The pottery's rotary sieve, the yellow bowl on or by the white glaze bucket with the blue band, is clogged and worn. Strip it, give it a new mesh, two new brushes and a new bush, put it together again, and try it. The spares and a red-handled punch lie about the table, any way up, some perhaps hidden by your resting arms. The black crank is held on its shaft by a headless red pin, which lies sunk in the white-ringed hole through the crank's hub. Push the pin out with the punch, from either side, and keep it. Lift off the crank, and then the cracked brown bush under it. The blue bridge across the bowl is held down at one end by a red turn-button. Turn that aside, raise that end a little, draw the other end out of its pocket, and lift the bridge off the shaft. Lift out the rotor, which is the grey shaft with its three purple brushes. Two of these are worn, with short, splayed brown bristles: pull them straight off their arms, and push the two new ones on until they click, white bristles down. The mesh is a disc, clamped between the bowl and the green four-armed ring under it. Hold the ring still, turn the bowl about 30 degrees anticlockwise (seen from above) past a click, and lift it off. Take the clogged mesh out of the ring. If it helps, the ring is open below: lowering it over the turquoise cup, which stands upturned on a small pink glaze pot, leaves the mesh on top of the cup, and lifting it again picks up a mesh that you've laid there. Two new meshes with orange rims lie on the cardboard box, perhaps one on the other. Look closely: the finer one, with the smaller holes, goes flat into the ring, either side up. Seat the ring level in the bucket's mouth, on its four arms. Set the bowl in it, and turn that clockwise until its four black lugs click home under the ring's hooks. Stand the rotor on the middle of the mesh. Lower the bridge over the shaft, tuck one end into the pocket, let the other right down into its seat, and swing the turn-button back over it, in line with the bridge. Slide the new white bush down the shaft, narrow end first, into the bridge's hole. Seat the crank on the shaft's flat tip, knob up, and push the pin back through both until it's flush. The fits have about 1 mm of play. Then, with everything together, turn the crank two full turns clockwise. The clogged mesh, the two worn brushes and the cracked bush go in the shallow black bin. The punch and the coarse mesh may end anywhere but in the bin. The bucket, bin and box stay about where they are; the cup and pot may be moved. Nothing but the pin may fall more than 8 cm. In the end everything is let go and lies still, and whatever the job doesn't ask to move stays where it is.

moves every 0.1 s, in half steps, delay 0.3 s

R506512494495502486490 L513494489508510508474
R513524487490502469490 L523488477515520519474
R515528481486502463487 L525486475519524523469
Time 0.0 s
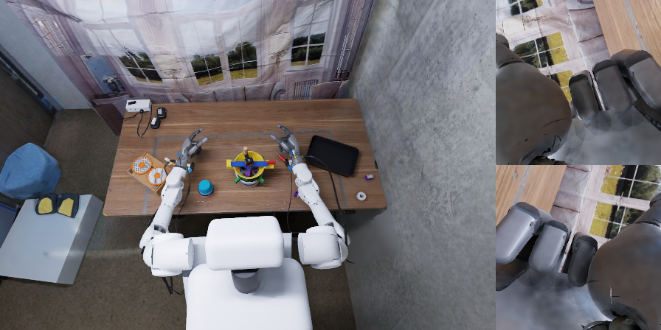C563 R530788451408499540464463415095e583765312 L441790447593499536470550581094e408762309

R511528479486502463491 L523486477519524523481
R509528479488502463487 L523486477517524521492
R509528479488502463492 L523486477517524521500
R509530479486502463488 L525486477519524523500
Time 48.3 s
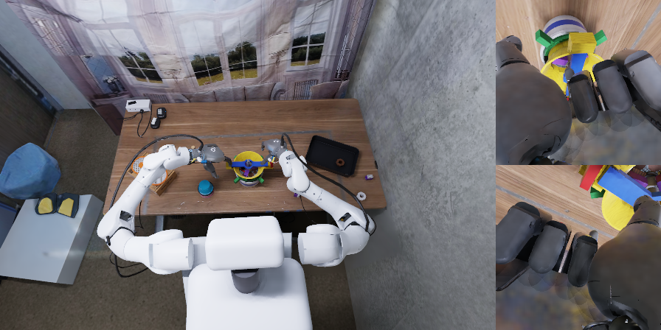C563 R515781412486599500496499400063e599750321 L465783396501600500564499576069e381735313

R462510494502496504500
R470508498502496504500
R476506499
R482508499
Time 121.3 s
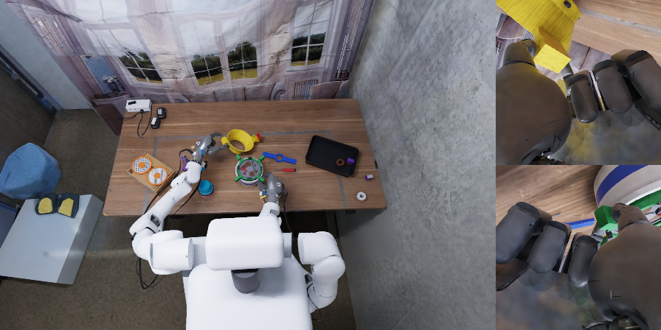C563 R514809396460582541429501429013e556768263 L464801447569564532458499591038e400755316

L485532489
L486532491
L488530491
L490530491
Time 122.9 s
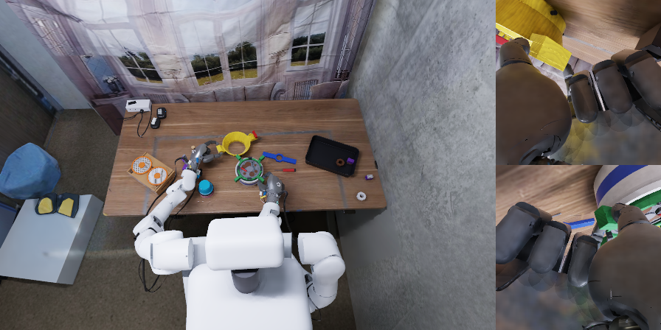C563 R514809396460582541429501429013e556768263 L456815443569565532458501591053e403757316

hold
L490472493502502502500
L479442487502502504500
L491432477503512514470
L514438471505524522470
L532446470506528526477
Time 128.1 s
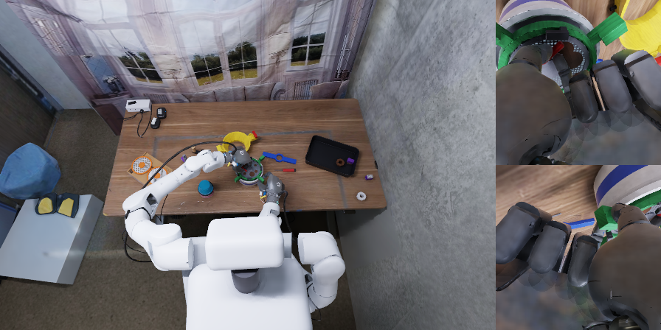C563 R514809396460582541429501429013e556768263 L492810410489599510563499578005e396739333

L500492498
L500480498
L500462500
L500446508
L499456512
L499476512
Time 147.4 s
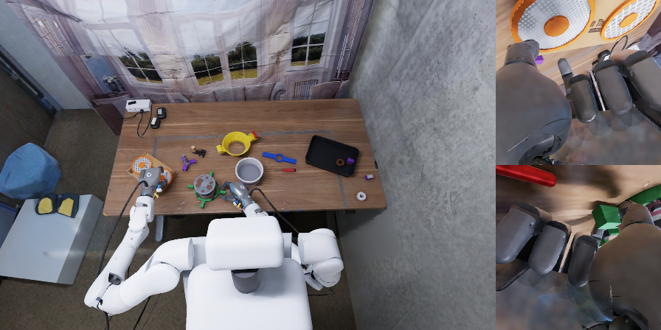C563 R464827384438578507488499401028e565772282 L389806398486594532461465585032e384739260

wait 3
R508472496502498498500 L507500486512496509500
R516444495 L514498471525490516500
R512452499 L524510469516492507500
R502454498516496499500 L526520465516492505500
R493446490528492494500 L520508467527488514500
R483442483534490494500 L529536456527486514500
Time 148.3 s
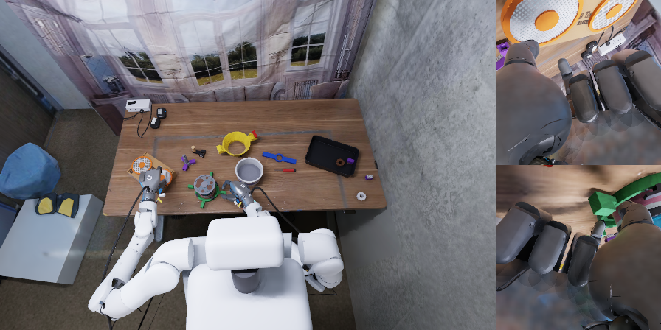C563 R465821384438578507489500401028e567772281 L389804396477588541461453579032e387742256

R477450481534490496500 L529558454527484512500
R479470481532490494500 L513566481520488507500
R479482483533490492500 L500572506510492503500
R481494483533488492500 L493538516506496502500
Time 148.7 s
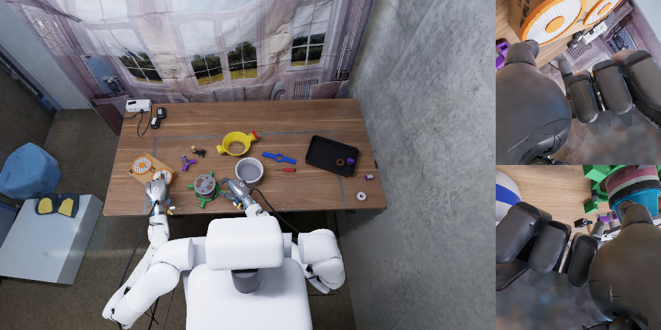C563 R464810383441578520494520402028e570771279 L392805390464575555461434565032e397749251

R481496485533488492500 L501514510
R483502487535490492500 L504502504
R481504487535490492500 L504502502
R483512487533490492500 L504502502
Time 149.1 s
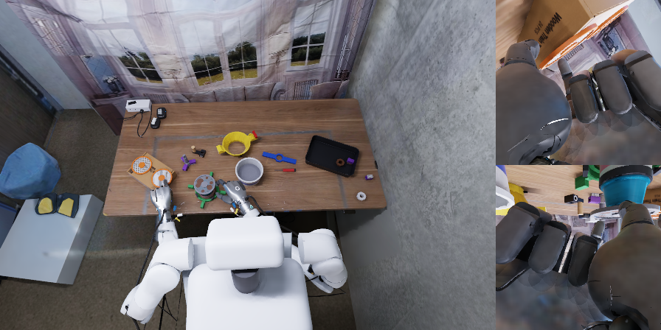C563 R460805380442574535501543410028e572771280 L392815389459570558460429558032e405757254

R483510487533490492500
R481512489533490492500
R479510489535490492500
R481512491535490492500
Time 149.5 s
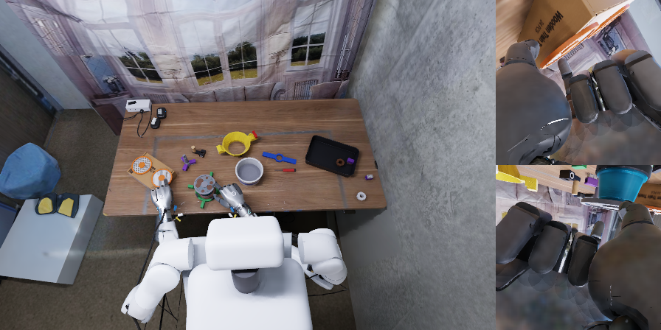C563 R456805377443566549509564424028e571771283 L393816389459570559460429557032e405758254

R482514493533490492500
R486516503520494495500
R489516509510498497500
R491514512506498498500
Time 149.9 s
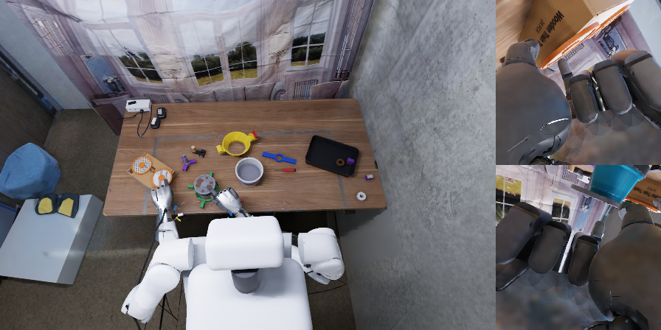C563 R452806375443556560518580443028e568772287 L393816389460570559460429558032e406758254

R491512512506498498500
R491512512
R491510510504498498500
R496508508
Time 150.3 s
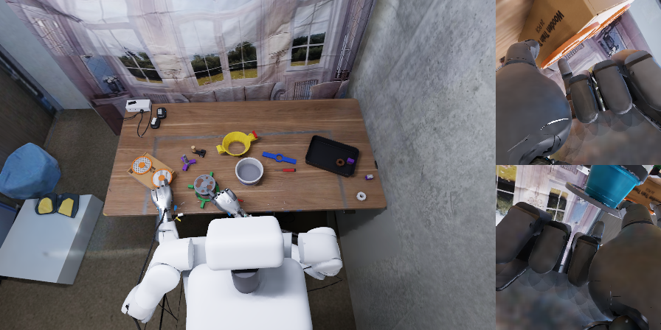C563 R450808376442552563520584450028e565773291 L393816389460570559460429557032e406758254

R498504504
hold
hold
hold
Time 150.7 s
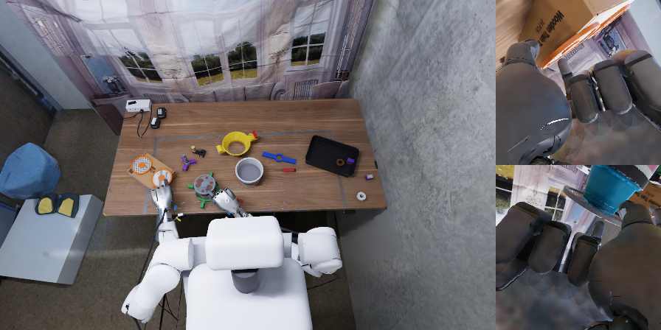C563 R449810377442551564521585451028e563773293 L393816389460570559460429557032e405758254

hold
R493502512 L491500510
R487500521502500500500 L485500519498502500500
R486494525504500500487 L481494521498500500481
R489490523502500500487 L479484519498500500481
R493484516502500500486 L487484511500500500484
R496478508500500500493 L494484506502500500494
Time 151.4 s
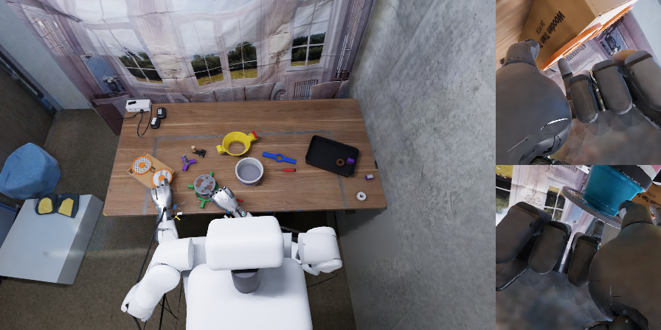C563 R447809379442550564521585452026e561773295 L392816391460571558460429558028e405758256

R494472508 L498496500500500500493
R494470508 L498504498
R498480506502500500494 L498508496
R502490504502500500493 L500508496
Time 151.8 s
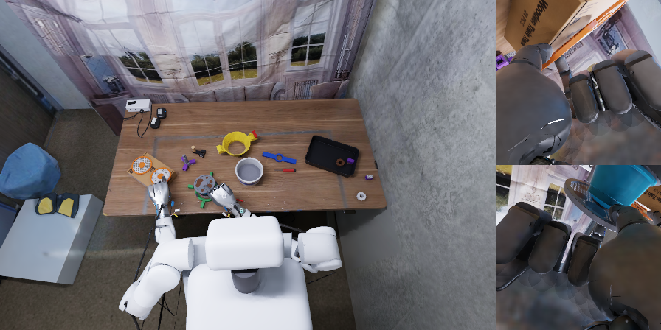C563 R445806382442550564522585453007e560773297 L390813394460570559460429558006e403757257

R504500504 L500508496
R504502502 L500508496
R504502502 L500508496
R504502502 L500508496
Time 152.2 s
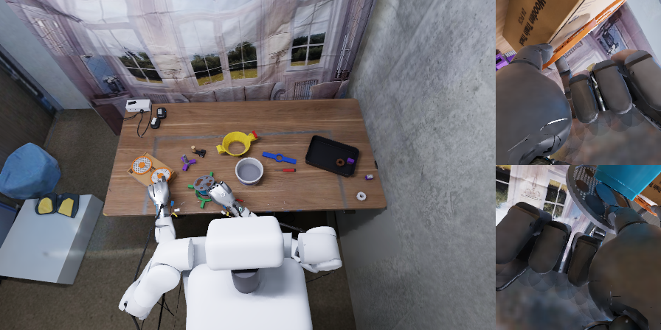C563 R444803382442550564521586453000e561773297 L390812394460570559461428558005e403757257

R504502502 L500508496
L500508496
L500508496
L498492500
L498478504
R496488504 L498466508
R492474508 L497458512
R487458509 L497456518
R487448509 L495456522
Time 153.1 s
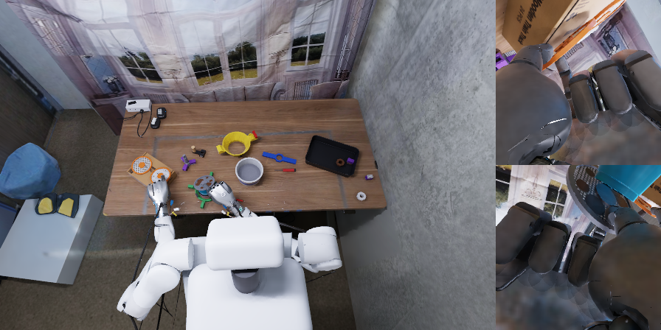C563 R444803383442550564522586453000e561773297 L389811394461571558460430559004e402756256

R492462506 L492454526
R496480504 L494458526
R498494500 L493460522
R498494500 L493458520
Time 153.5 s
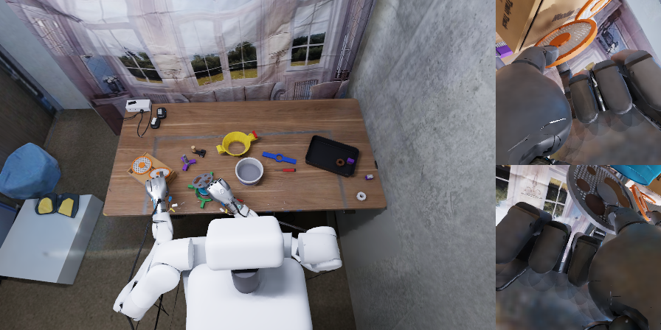C563 R443797384442551564522585453000e562773297 L389805397461572557460431560000e400754256

R498494500 L493462518
R498494500 L495462516
R498496500 L495464514
R498496500 L495464514
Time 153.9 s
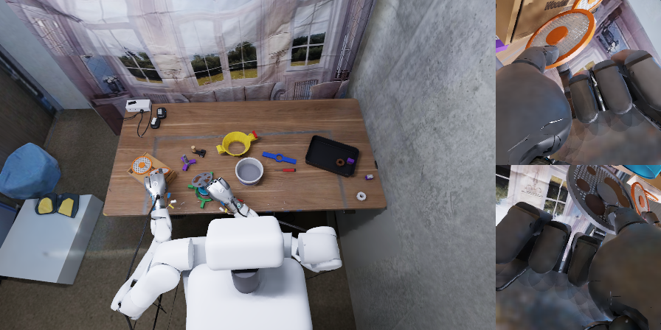C563 R443796384442550564522585453000e562773298 L389801399461573557460431560000e398753257

R498496500 L493466514
L493468512
L495470512
L495474510506498502500
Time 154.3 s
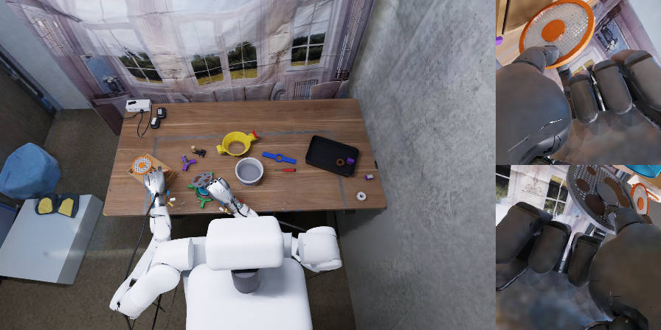C563 R442796384442550564522586453000e562773298 L388798400461573557459431560000e397753257

L496476508
L500476508506500502500
L500478508506500502500
L500480508
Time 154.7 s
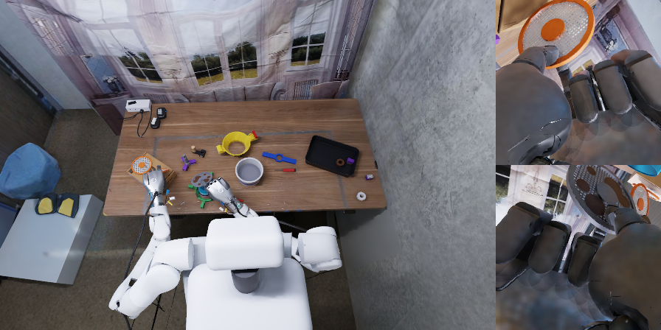C563 R442796384442550564522586453000e562773298 L388797401461573556459432560000e397753257

L498484508
L500490504
L500494502
L500496500
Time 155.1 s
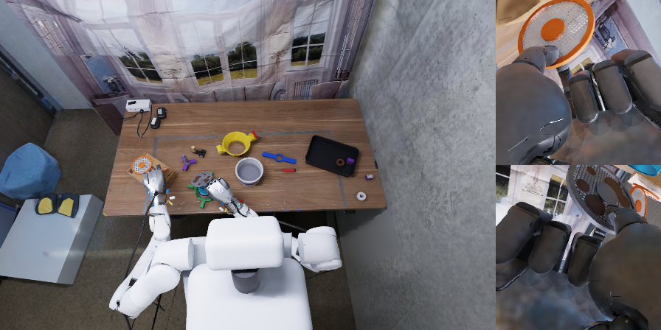C563 R442796384442550564522586453000e562773298 L388796402460572557459430559000e397753258

hold
hold
hold
hold
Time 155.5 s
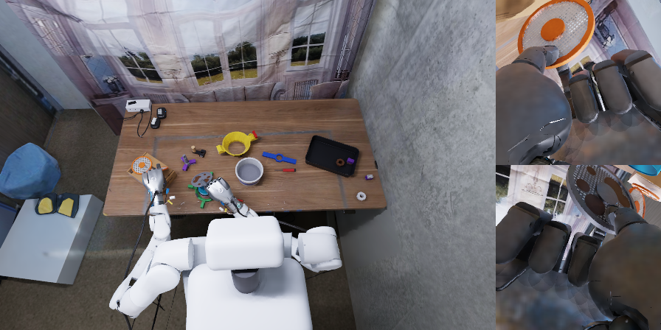C563 R442796384442550564522586453000e563773297 L388795402460571558460430559000e397753257

R523498509496506498500 L529498492502504500500
R547494521494512496500 L557496483506508500500
R563496526492516496500 L575500478506510498500
R543500517494512498500 L551506483502506496500
R543500515492510498500 L551504483504506498500
R553500517490512495500 L563500480506506498500
R565498524492516494500 L580502477506508498500
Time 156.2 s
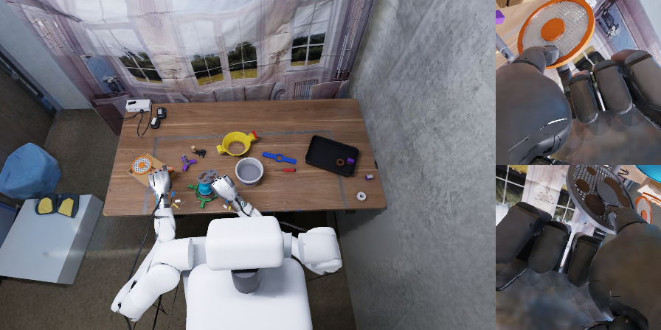C563 R450794388448553567520584449000e567772295 L397793399462568563463427557000e399754255

R541498514494510496500 L553504483502506498500
R541500514494510498500 L551504483502506498500
R553498519492514496500 L561500482506506498500
R565500524490516493500 L580502477506508496500
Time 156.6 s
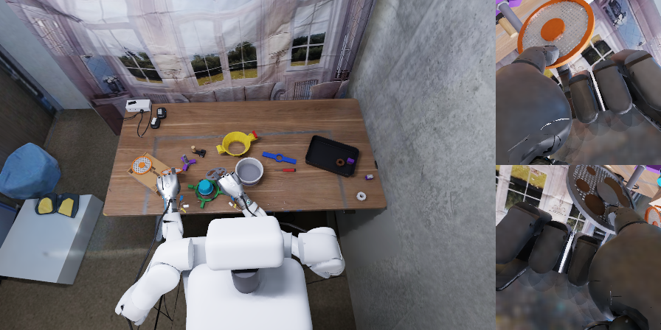C563 R459793392455558568518581444000e571772292 L408792396465565567465424555000e402755253

R541498514494510498500 L553506483502506496500
R541498514494510498500 L553502483502506498500
R551500517492514496500 L563498482506508500500
R563498524492516494500 L578500477506508496500
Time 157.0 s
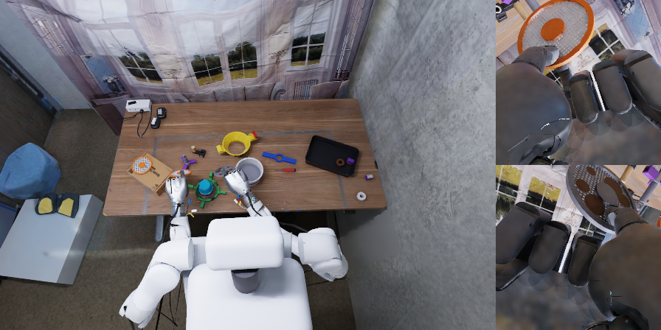C563 R468792396462562569515578439000e575770289 L419791393468563571467422554000e406756251

R541498514494510496500 L551506483502506496500
R543498515494510498500 L551506483502506498500
R553500519492512496500 L563502482506508500500
R565500526492516494500 L578504477506508498500
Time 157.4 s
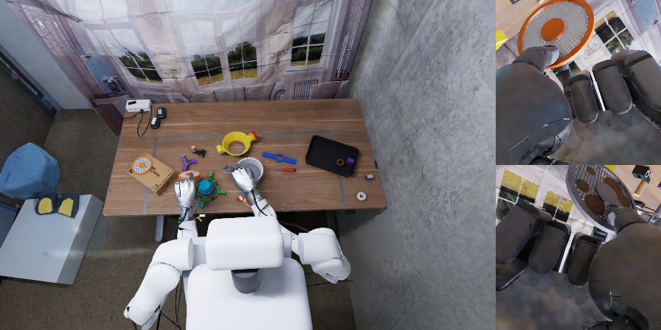C563 R477791400470566569512574434000e578769288 L431790390472560575469420552000e409757249

R543498517496510496500 L549506485
R545498515494510498500 L529520492
R559502522490514495500 L518534493502502500500
R565500526492516494500 L520538493
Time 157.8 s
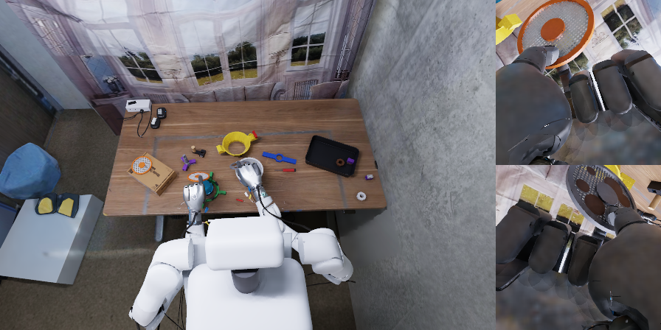C563 R487790404478569569508572431000e581768287 L442789386475556579471418550000e413759248

R565498526492516494500 L514526497
R569502526490518495500 L508510500
R565500524492516496500 L504502500
R563500524492516494500 L502502500
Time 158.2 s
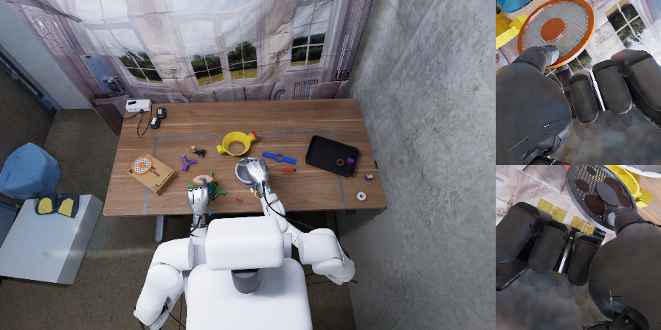C563 R497790408486573567504568426000e583767287 L445794385476555580472417549000e416760249

R567502526490516493500 L504504498
R563500526492516496500 L504504498
R564498528494516494500 L502504500
R568498530492516494500
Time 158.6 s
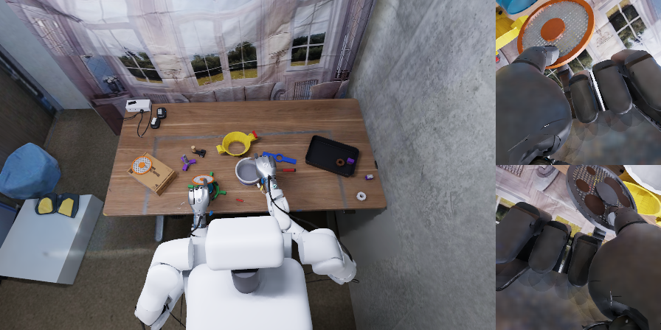C563 R509790413496578563497563422000e584767287 L446795385476556580472418549000e417761249

R564496528492516496500
R564494530492516496500
R566498530492516494500
R564496530494516494500
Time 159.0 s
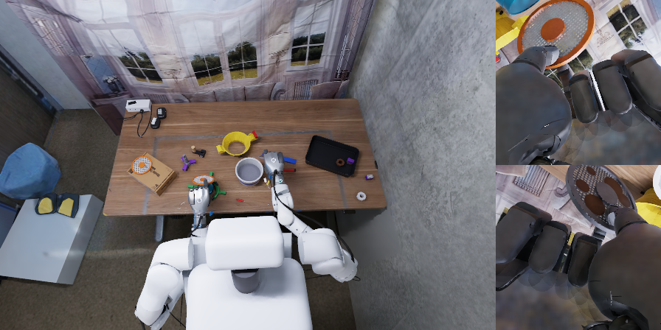C563 R522791418506581558491558419000e586766289 L446795385476556580472418549000e417761249

R566498530492516494500
R570500530490518493500
R568496530494516494500
R566498530494516494500
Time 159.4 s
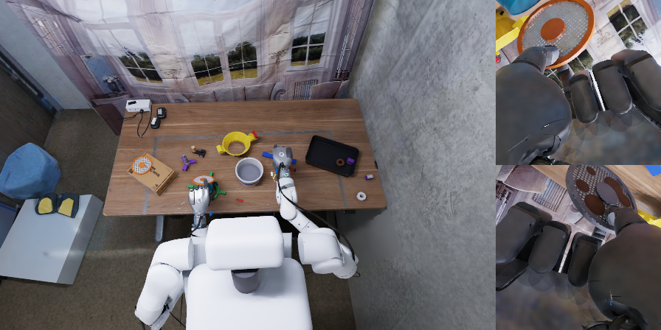C563 R533790423514584552484554417000e586766292 L446795385476556580472418549000e417761249

R570504530490518493500
R566502530492516494500
R566500530492516494500
R572506530490518493500
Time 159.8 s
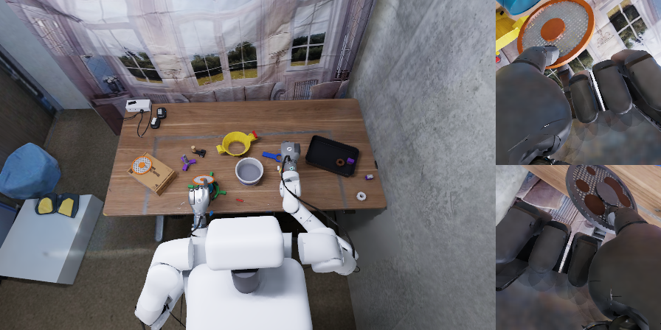C563 R546790428523586545477550417000e587765297 L446795385476556580472418549000e417761249

R568504530492516494500
R566506530494516494500
R568512528492518494500
R565514526492516496500
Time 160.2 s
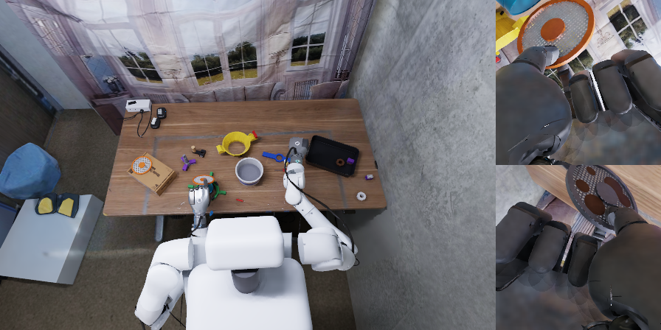C563 R558791433531588537470546417000e587765303 L446795385476556580472418549000e417761249

R564514528492516496500
R568518528490518495500
R563516526492516496500
R564514528492516494500
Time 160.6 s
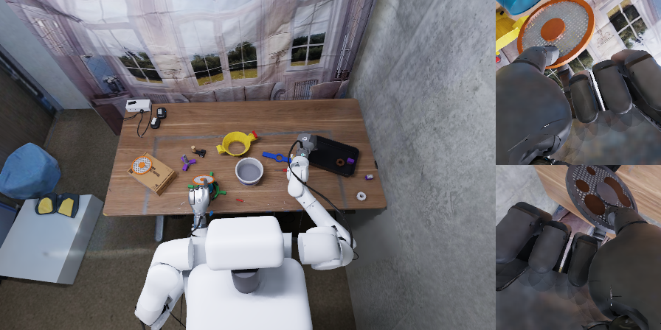C563 R570793439537588529462543418000e586764309 L446795385476556580472418549000e417761249

R568518528490516493500
R562518528492516494500
R562518528492516496500
R567520526490516495500
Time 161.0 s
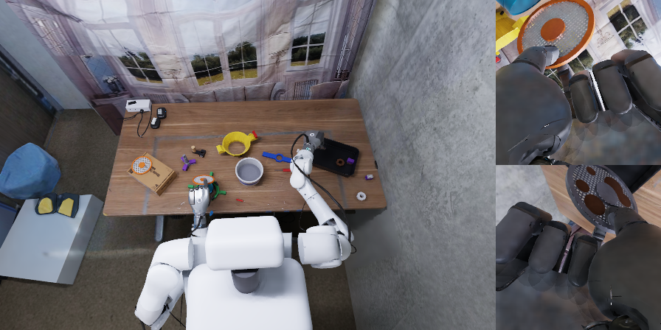C563 R582797444543588520455540420000e584763315 L446795385476556580472418549000e417761249

R563518524490516495500
R565518526490516495500
R566520528490516493500
R563518526492516494500
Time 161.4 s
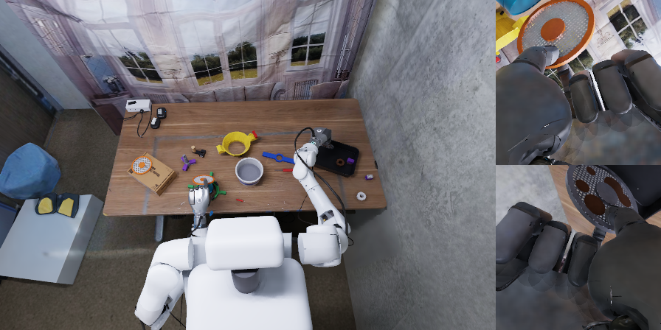C563 R594800449548587510448537423000e582760323 L446795385476556580472418549000e417761249

R549530521492514496500
R543542517494512498500
R520546499496506500500
R501540482
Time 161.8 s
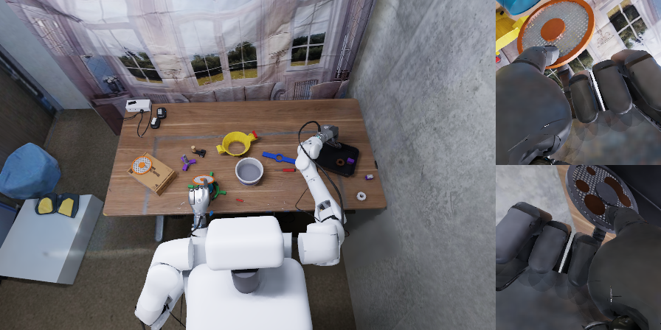C563 R606804454552586500442535427000e578758332 L446795385476556580472418549000e417761249

R489530475
R488528473
R485524475498500500514
R482526473498500500508
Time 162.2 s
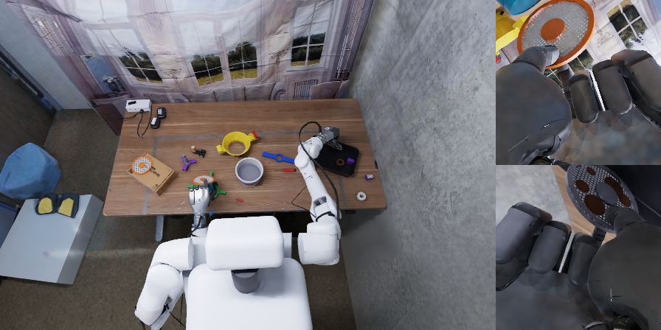C563 R608811454552585497439535429000e574757335 L446795385476556580472418549000e417761249

R482534469498502500506
R482536471
R486538473
R489540475
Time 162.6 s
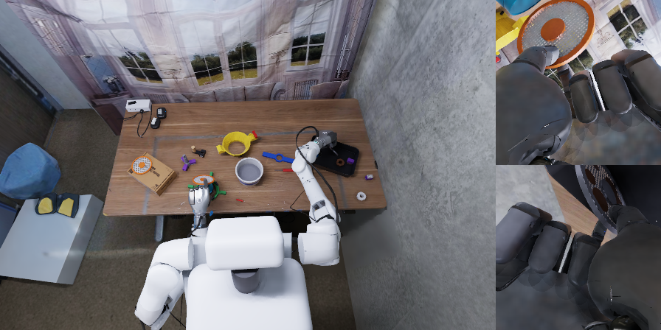C563 R605814450552585497439535429008e574759332 L446795385476556580472418549000e417761249

R491544475496500500525 Le508498492
R491546475496500500525 Le508498492
R497536480496500500514 L496500498
R501520488
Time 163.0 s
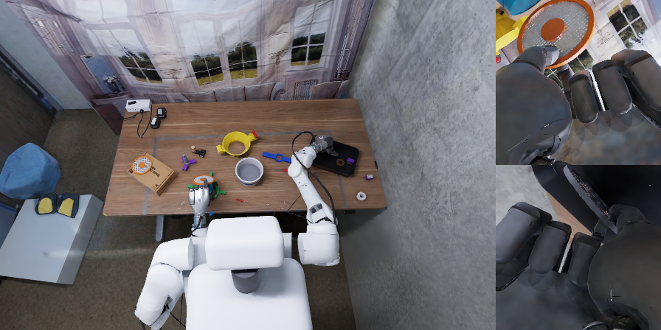C563 R602820447552585498439535429013e571761330 L446795385477556580472418549000e417761249

R504510492
R504508494
R502506494
R494508492
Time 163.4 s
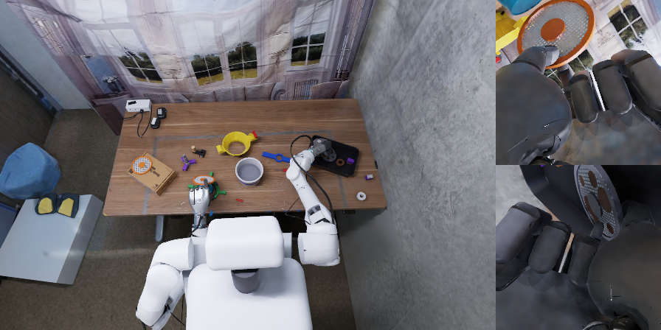C563 R601824445552585497439535429032e570762329 L446795385476556580472418549000e418761249

R485508489
R479506491
R480504493
R484502493
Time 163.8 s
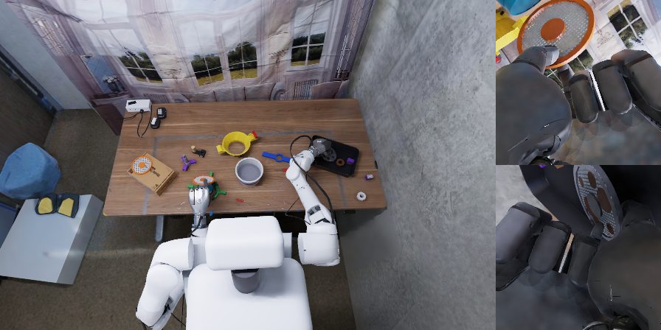C563 R600824444553585496439535429032e569762329 L446795385476556580472418549000e418761248

R486502493
R484504493
R484504493
R488504495
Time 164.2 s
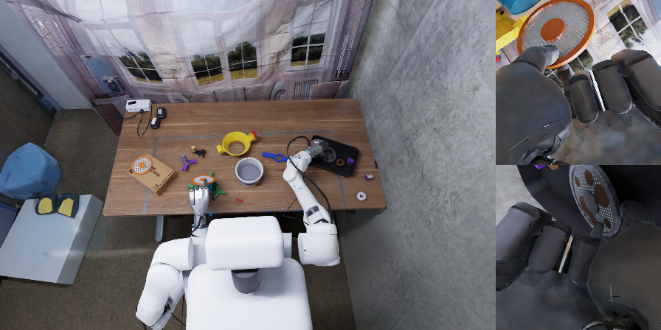C563 R597824443553585496439534428032e568763328 L446795385476556580472418549000e418761248

R496504496
R500504496
R500504496
R500504496
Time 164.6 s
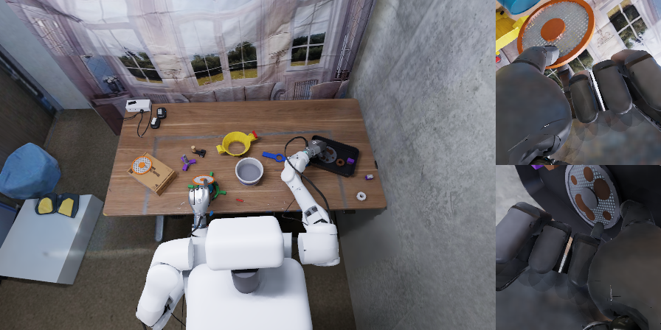C563 R594824443553585496439534428032e567763328 L446795385476556580472418549000e418761248

R500504496
R500502498
R500502498
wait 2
R490476503502500500500 L500510496
R478450507504502500500 L500520492498500498500
R471432516516504507500 L501522490
R469428524525508514500 L501518490
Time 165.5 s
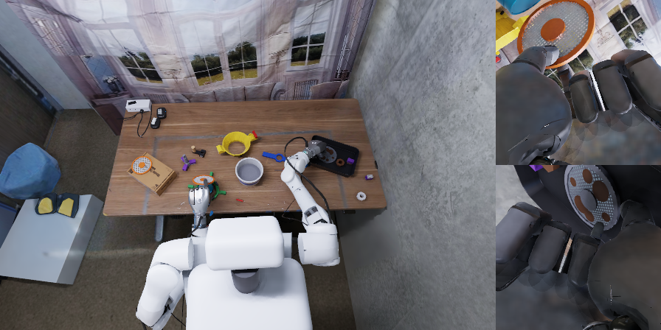C563 R594824442552585496439534428032e567763328 L446795385476556580472418549000e418761248

R479444519523508513500 L500512492
R471450508521506513500 L500510494500500500514
R466446502523506515500 L500504498500500500506
R466454502519504515500 L502504500
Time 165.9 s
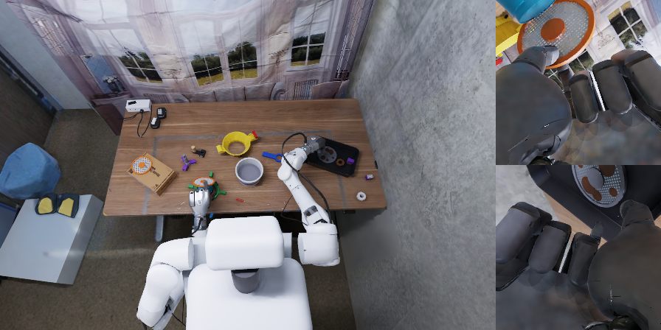C563 R589813445548588503434538435032e567764328 L446798383477556579471418550000e418761248

R461468486513498515500
R452474467509494515500
R442478457509492515500
R463488474506494508500e490518461
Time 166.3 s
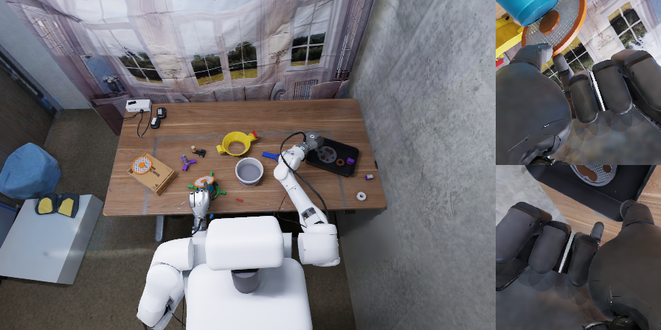C563 R582803445539591514429540442032e565765325 L446799383477556579471418550004e419761248

R464498468502492506500e490516457
R459500455500490508500
R447500447499488510500
R464500466500492506500
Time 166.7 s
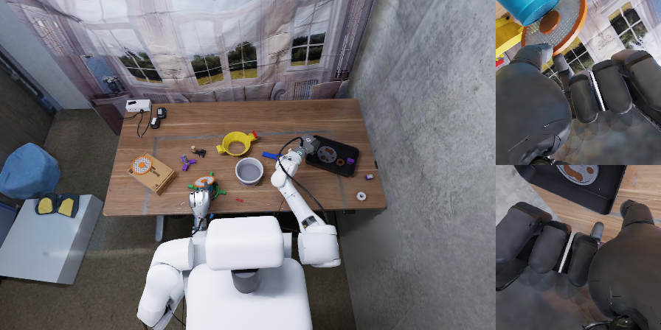C563 R573800439532593520429537441032e566768318 L446799383477556579471418550004e419761248

R462500466500492506500
R454498457500490508500
R443500447499486510500e499510444
R464502464500490506500e494508458
